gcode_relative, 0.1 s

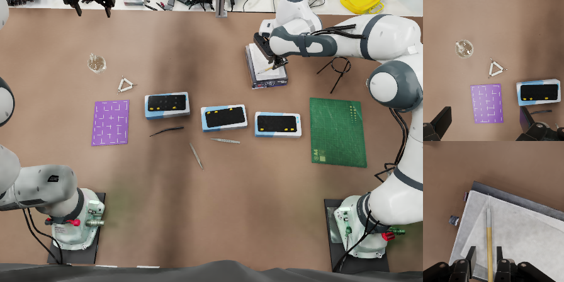R 622 -222 85, -2 0 -100, 89 46 -1, 30. L 561 425 401, -5 6 -100, 2 -100 -6, 88. Camera -150 25 1118, 36 1 -93, 3 -100 0

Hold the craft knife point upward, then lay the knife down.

T1 G91 G1 X0.0 Y0.0 Z0.0 A0.0 B0.0 C0.0 S30.1
